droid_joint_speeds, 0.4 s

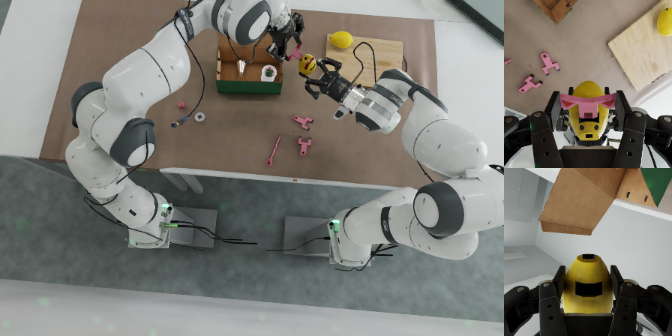R joints 30 -20 -19 -155 126 124 10, 482 -151 248, 56 83 -1, -79 53 -32, 56. L joints -39 11 -7 -89 -14 119 -89, 497 -94 311, 8 -39 -92, 77 -56 30, 61. Camera -141 -8 1182, 26 1 -97, 8 -100 1

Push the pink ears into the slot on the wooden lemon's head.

[0.00, 0.00, 0.00, 0.00, 0.00, 0.00, 0.00, 0.82, 0.00, 0.00, 0.00, 0.00, 0.00, 0.00, 0.00, 0.76]
